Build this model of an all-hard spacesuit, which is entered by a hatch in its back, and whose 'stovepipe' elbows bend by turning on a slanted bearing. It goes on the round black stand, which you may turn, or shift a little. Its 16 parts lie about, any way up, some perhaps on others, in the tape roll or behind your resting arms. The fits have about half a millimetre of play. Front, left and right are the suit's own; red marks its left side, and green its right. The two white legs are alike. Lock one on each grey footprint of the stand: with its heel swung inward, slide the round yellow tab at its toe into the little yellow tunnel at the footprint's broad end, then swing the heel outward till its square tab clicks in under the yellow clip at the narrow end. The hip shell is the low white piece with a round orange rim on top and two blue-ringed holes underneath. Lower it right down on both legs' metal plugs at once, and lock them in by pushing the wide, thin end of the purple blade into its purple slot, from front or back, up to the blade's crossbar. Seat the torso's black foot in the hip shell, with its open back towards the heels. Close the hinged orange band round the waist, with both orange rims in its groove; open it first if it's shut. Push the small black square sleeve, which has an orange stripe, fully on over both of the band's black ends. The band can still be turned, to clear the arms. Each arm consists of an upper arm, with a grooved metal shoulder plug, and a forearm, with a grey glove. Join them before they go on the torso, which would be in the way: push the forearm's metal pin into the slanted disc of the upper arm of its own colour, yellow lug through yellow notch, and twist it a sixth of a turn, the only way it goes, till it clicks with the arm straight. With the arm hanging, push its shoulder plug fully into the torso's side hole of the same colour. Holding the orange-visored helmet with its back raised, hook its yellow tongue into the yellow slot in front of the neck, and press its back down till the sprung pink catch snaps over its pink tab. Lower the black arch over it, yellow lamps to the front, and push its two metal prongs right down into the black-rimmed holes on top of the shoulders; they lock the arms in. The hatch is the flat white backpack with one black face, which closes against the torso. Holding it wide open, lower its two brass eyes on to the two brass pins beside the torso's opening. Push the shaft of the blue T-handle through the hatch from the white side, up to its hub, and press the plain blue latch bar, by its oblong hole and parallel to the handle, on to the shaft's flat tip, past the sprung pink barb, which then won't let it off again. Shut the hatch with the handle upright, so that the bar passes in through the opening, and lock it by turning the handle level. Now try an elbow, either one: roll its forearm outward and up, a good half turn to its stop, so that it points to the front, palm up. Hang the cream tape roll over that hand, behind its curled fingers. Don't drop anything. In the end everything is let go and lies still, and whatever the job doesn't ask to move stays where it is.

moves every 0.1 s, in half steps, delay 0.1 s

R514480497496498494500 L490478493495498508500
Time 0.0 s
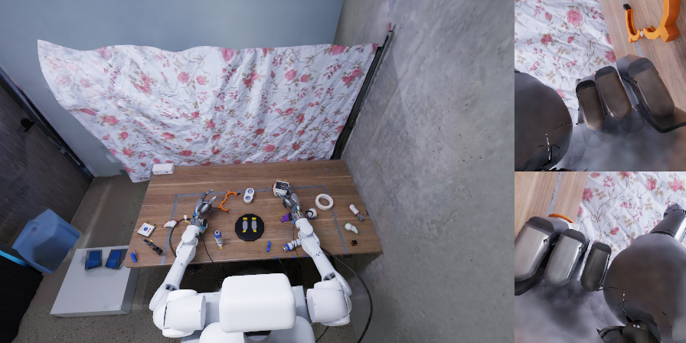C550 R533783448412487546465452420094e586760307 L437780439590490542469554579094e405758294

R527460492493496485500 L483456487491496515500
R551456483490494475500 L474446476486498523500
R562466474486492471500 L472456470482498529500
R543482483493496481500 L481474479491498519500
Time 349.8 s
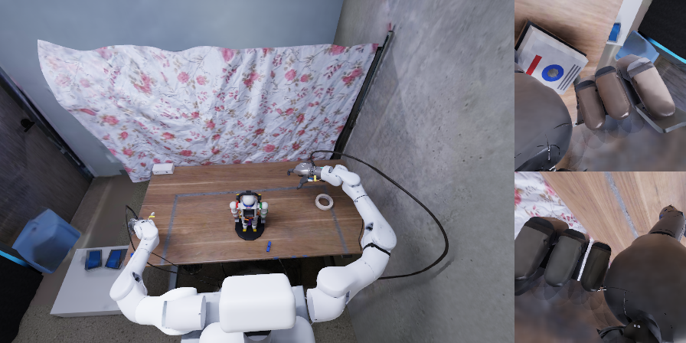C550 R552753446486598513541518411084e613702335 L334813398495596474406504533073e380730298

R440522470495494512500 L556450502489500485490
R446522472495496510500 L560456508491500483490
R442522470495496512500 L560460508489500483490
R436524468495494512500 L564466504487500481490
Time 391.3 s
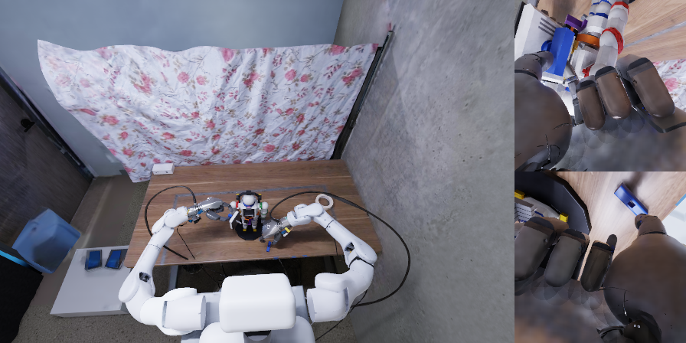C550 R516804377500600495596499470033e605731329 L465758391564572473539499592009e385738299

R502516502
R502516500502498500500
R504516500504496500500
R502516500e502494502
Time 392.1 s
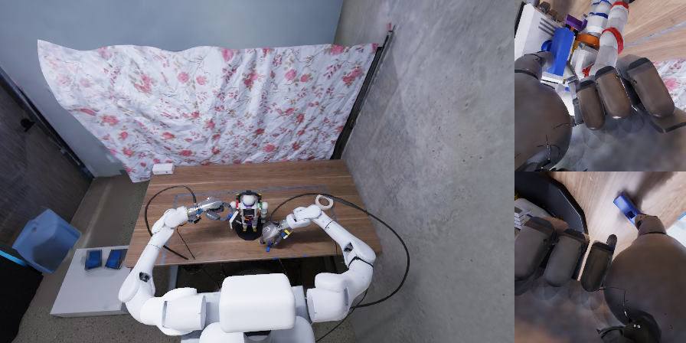C550 R516808378500600499597500474033e605731330 L465758391564572473539499592009e385738299

hold
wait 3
R504516500
R506530498
R504530494
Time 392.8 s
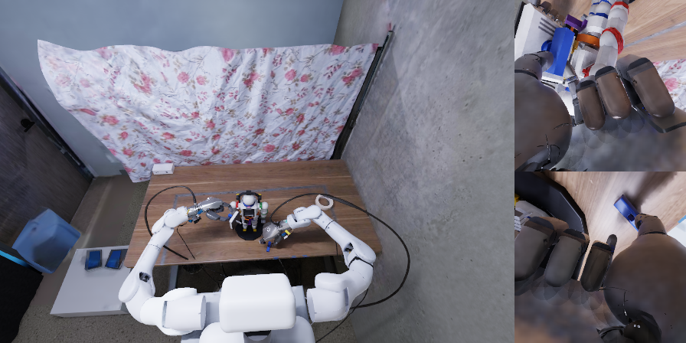C550 R518811379500600500596500474033e604731329 L465758391564572473539499592009e385738299

R498526494
R498524496
R498520496
R498514496e498496506
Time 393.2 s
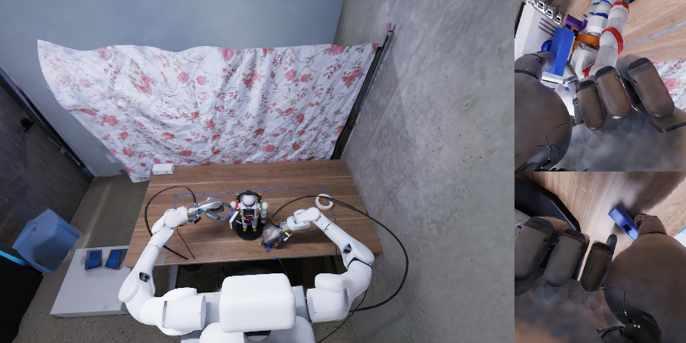C550 R518815378500600500596500474033e604733329 L465758391564572473539499592009e385738299

R498514498e499494508
R504514500
R502510498500500500485
R500508496498500500485
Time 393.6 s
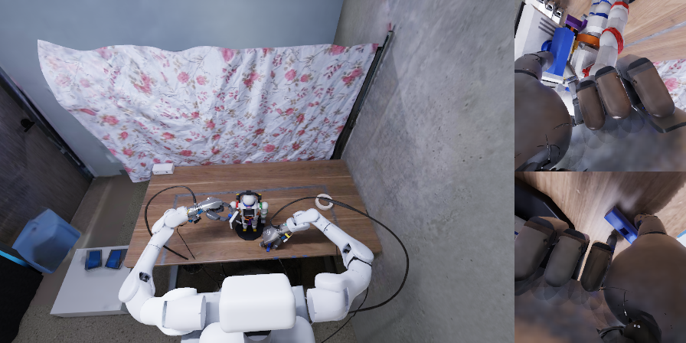C550 R517818378500600500597500474024e603733329 L465758391564572473539499592009e385738299

R500508494498500500487
R498506496500500500492
R498502496500500500489
R500502498500500500489
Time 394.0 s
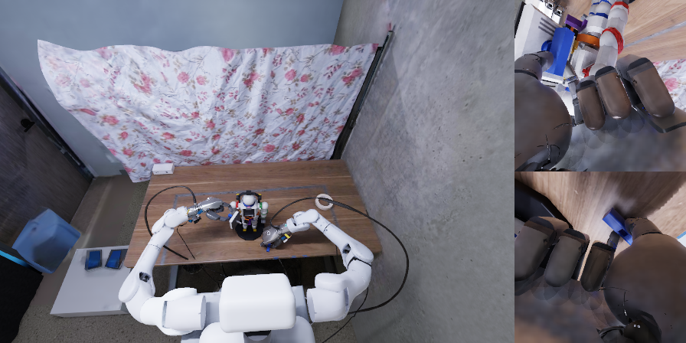C550 R517818377500600499596500474013e603733329 L465758391564572473539499592009e385738299

R502502498500500500489
hold
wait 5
R498472502506494498490
R496444506510488497490
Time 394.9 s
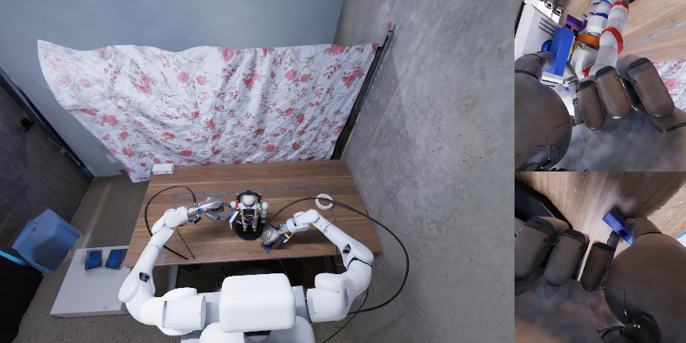C550 R518818376501600500597499475013e604732329 L465758391564572473539499592009e385738299

R489420517520480501490
R490418529526474502490
R494426526526470504490
R494432526526468506490
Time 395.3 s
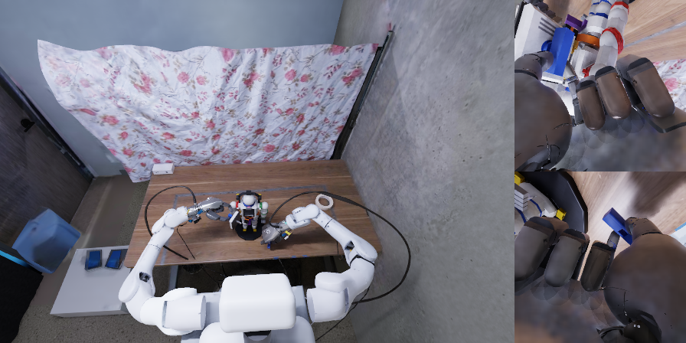C550 R517805380500599515600501492013e606727331 L465758391564572473539499592009e385738299

R497442518524468508490e513458513
R497448514521468509490e517456509
R501458508521468509490
R500462504519468511490
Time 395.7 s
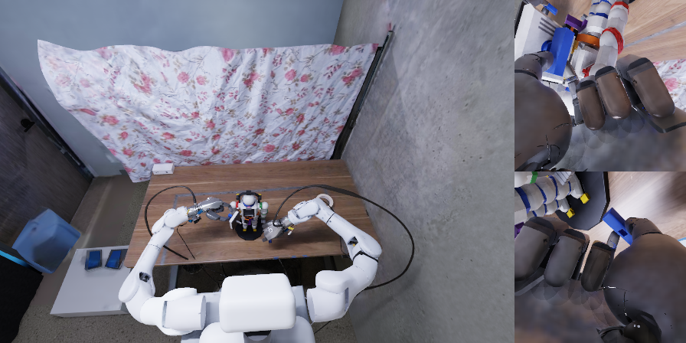C550 R518796383490595530599506516013e609721332 L465758391564572473539499592009e385738299

R494466498519470515490
R492468497519470515490
R490470493517470515490e517476491
R486470493517470517490
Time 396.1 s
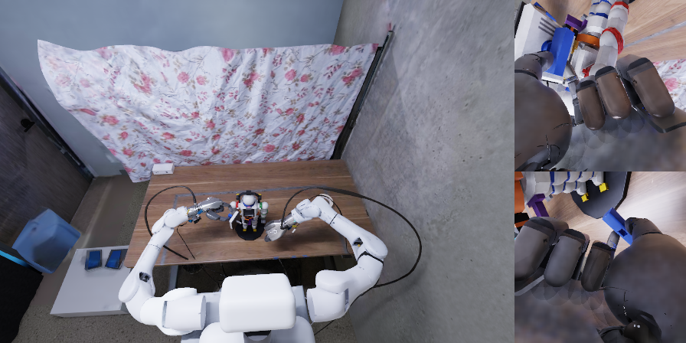C550 R517791382473588538591512539013e612717330 L465758391564572473539499592009e385738299

R482468497517470519490
R476468496517472519490
R470464498519474521490
R468464498518474523490
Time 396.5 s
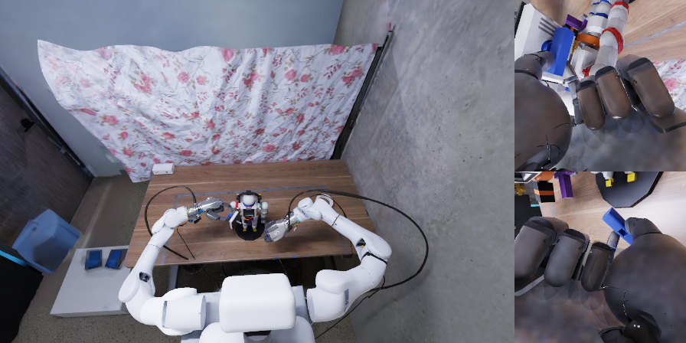C550 R513784382453577542579516559013e614715329 L465758391564572473539499592009e385738299

R468466496516476523490
R468468498516478525490e505452518
R470466502520478525490
R476470504523480522490
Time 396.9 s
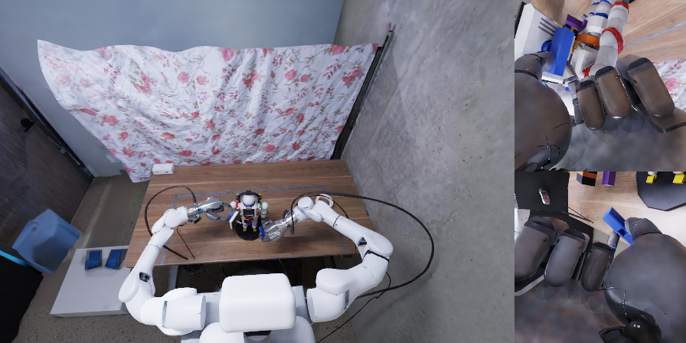C550 R505778381432560542564521574013e614710331 L465758391564572473539499592009e385738299

R474470502522482524490
R470470500522484526490
R470474496522488526490
R470476496524490526490
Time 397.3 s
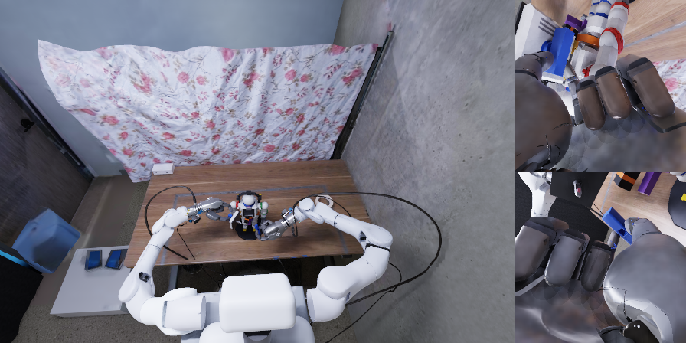C550 R499771382418539542552518584013e613706334 L465758391564572473539499592009e385738299

R468478496524492528490
R466476496526494528490
R462476497526498526490
R458474497526500526490e487516509
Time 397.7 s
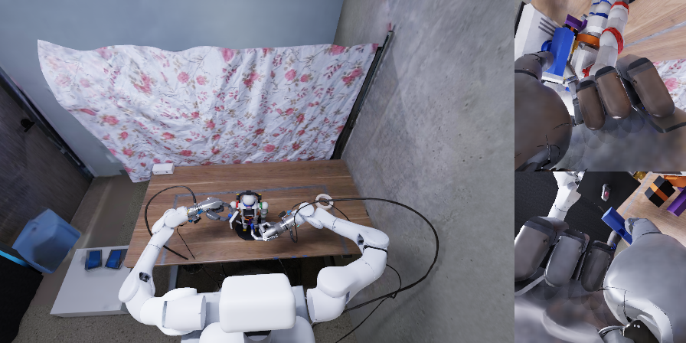C550 R492766381411511545546508589013e612710334 L465758391564572473539499592009e385738299

R464478500517500519490e487506513
R476486500507500509490
R481486507506502504490
R484486505504500504490
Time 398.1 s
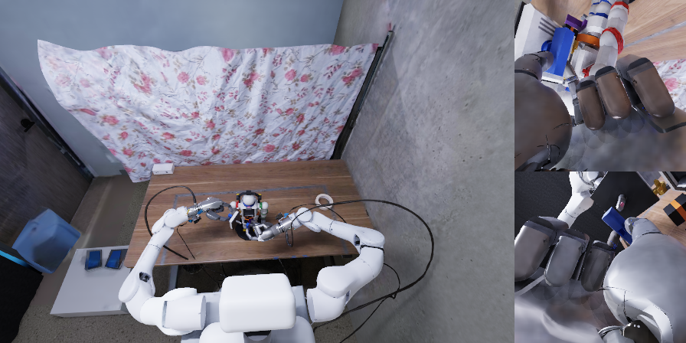C550 R487764381411503546546506589013e610712335 L465758391564572473539499592009e385738299

R484484501504498504490
R484486505506500504490
R484488505506502504490
R488490503e493490512
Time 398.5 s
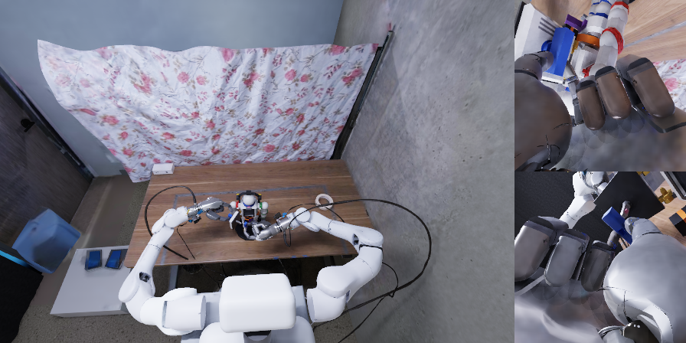C550 R485763382412500547547504588013e610712336 L465758391564572473539499592009e385738299

R492492499e495490512
R496494502
R498494504
R498494504
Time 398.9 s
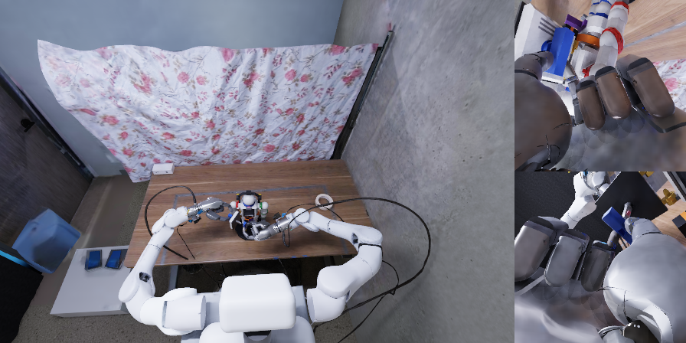C550 R484762382411499546546504589013e609711337 L465758391564572473539499592009e385738299

R498494502
R500496502
hold
hold
hold
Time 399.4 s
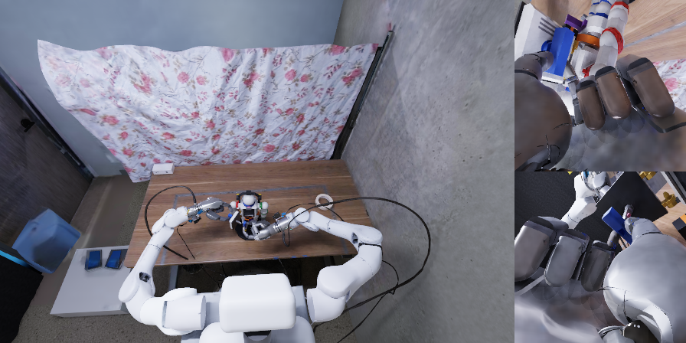C550 R484762382411499546546504589013e609711337 L465758391564572473539499592009e385738299

hold
R496498502
R490498501498502498490
R488498505
R488496503
R490500505
R491500507
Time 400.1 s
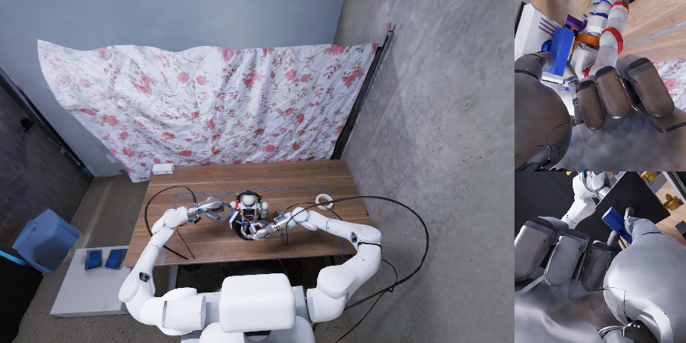C550 R482761383412500547547504588013e608710338 L465758391564572473539499592009e385738299

R494500506
R494500506
R494500506
R492500505
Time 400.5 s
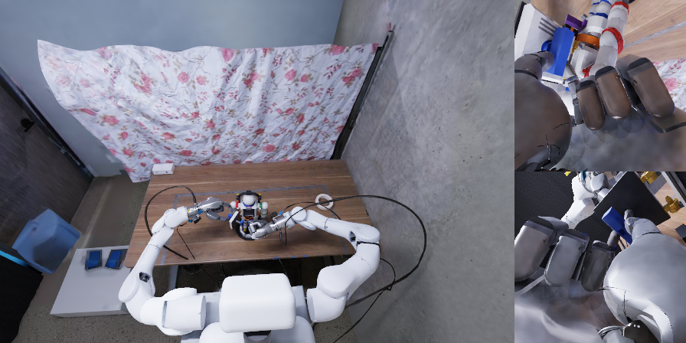C550 R481761383412500547547504588013e607710339 L465758391564572473539499592009e385738299

R489500507e491490511
R487500507e489490513
R492500503
R490500503
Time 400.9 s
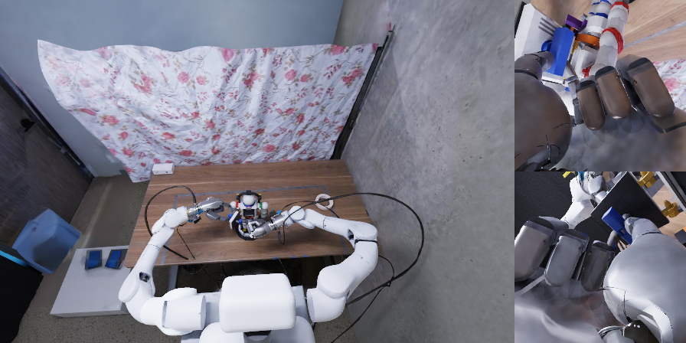C550 R479761385412500547547504588013e605710341 L465758391564572473539499592009e385738299

R488500505
R490500505
R490498505
R488498505
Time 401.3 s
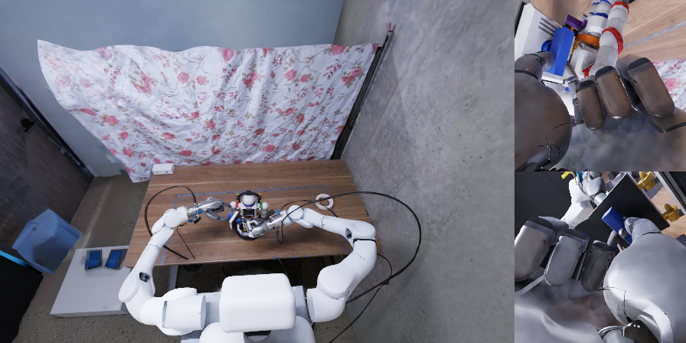C550 R477761386412500547547504588013e604710342 L465758391564572473539499592009e385738299

R492500503
R496500502
hold
hold
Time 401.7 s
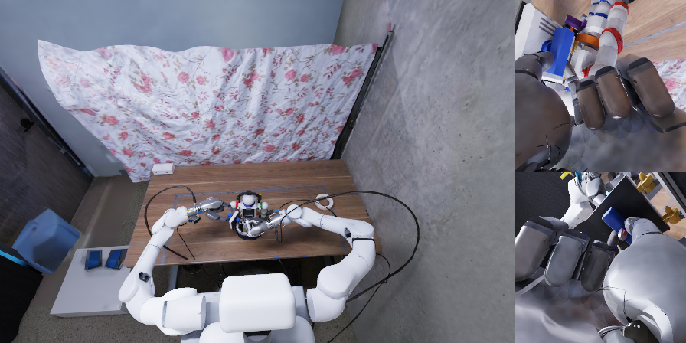C550 R476761386412500547547504588013e603710343 L465758392564572474539499592009e385738299

hold
R500500500500500500514
R500500500500500500507
R502496498500500500518
R506494496500500500515
R508494499500500500507
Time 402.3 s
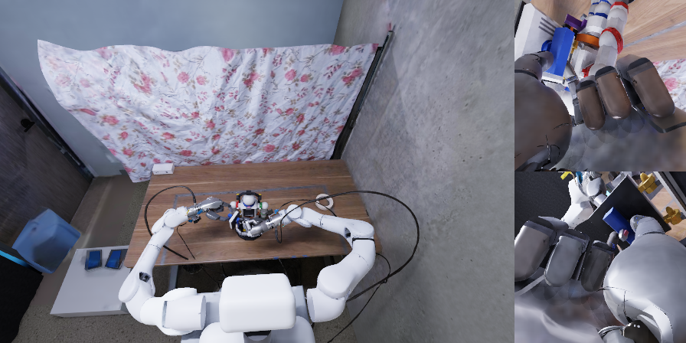C550 R476761386412500547547504588029e604710343 L465758392564572474539499592009e385738299

R506498500
hold
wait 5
R523484492496502500500
R547468483494502500500
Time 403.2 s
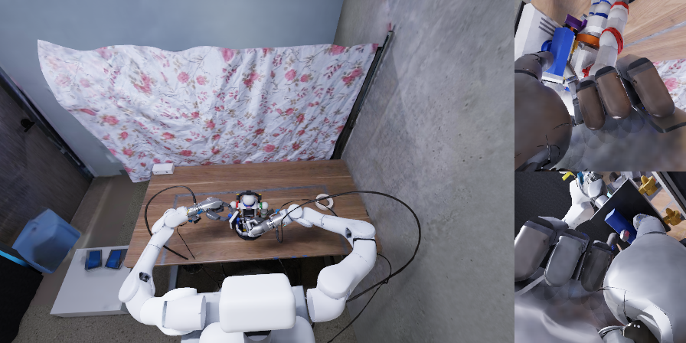C550 R478759385412501547547505588030e606708340 L465758392564572473539499592009e385738299

R561452488484506499500
R562444496472512498500
R552446506470514498500
R541452511470514498500
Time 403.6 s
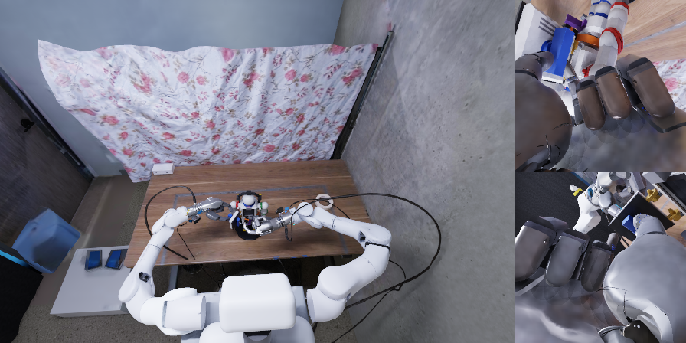C550 R490749384416510553553521582030e614702333 L465758392564572473539499592009e385738299

R531456518468514498500
R525458522468514498500
R522460526470514498500
R520462529470514498500
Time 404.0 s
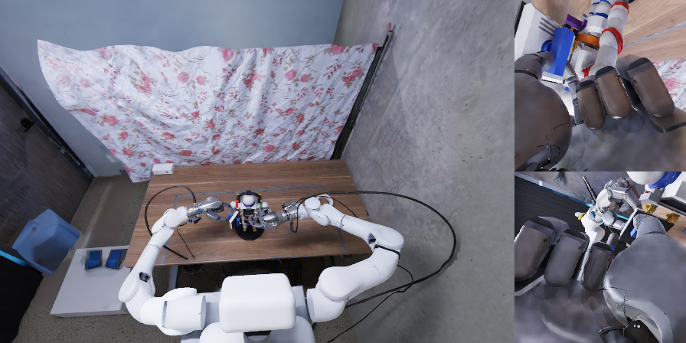C550 R495741388422525557562539568030e618696328 L465758392564572473539499592009e385738299

R520462533470516498500
R520462535470516498500
R519466541470516498500
R521468546470516498500
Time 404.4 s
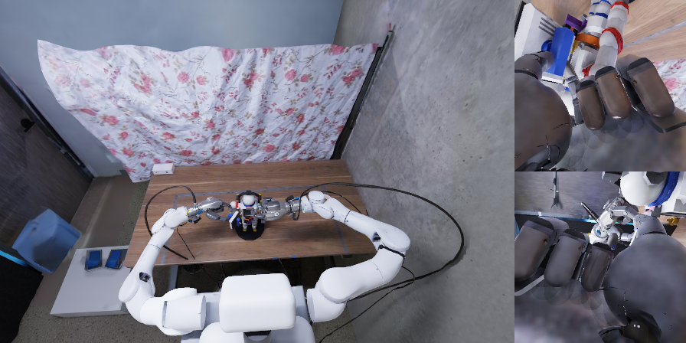C550 R499734395428539558569554549030e619691327 L465758392564572473539499592009e385738299

R523472548470518498500
R521474548470518496500
R523478548470518496500
R525480548472518498500
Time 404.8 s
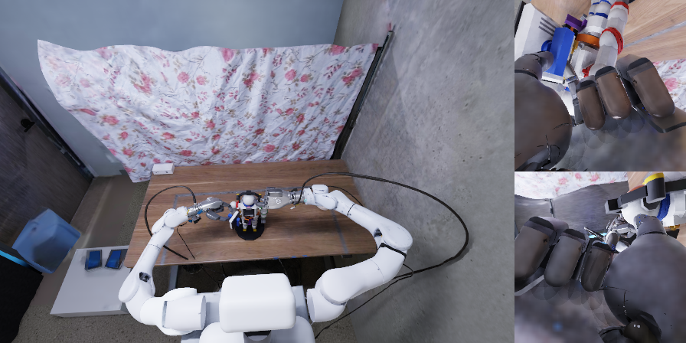C550 R503729404436554555574562526030e619688328 L465758392564572473539499592009e385738299

R531486546472518498500
R533490542470518498500
R535492540470520498500
R535496540472520498500
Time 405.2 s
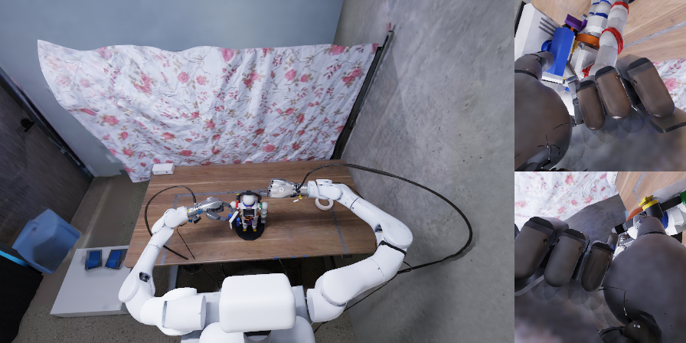C550 R510727412443566550576565501030e618685329 L465758392564572473539499592009e385738299

R540500537472520498500
R542504535470520500500
R544506535470522500500
R544508535470522500500
